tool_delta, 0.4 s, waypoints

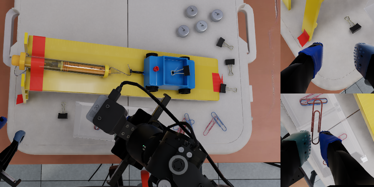R -40 541 20, -40 88 25, 55 1 84, 9. L -252 544 20, 42 68 60, 82 0 -57, 36. Camera 638, -2 99 16, 100 2 0

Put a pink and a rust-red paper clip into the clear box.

R523485524503491491498 L500500500500500500501
